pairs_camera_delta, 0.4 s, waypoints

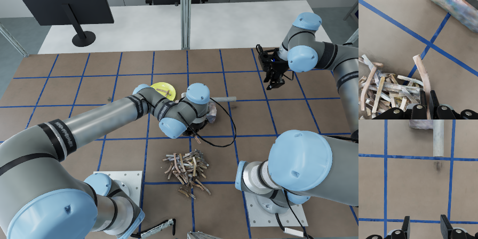R 405 -161 871, 0 49 87, -7 -87 49, 42. L 68 64 873, 3 49 87, 87 -44 22, 9. Camera 975, -3 -49 -87

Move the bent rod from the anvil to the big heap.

R: position x=+0 y=+0 z=+0 grip=+1 | L: position x=-26 y=+124 z=+29 rotation rx=+0.7 ry=+12.0 rz=+21.6 grip=-8
